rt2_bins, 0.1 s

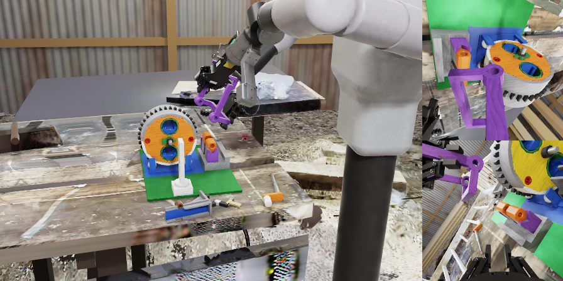R 359 -139 92, 17 96 -24, 59 -29 -75, 19. L 431 -76 210, 53 -49 -69, 85 36 39, 14. Camera 489 1137 531, -6 -93 -36, -100 6 0

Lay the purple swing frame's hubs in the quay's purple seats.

0 126 122 124 125 127 131 188 125 123 120 134 127 120 255
